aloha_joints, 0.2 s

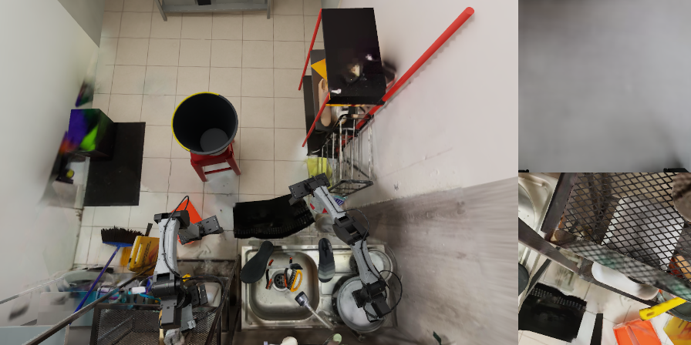R joints -13 78 98 -83 -7 -12, 280 -355 309, 47 1 -89, 0 -100 -1, 98. L joints 1 145 128 -48 3 7, 594 313 45, 43 -5 -90, -12 -99 -1, 56. Camera 119 -26 1382, -20 8 -98, 37 93 0
[0.021, 2.530, 2.239, -0.832, 0.057, 0.128, 0.57, -0.231, 1.363, 1.718, -1.456, -0.119, -0.203, 1.00]

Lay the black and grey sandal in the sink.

[0.020, 2.508, 2.245, -0.861, 0.053, 0.127, 0.57, -0.231, 1.363, 1.718, -1.456, -0.119, -0.203, 1.00]
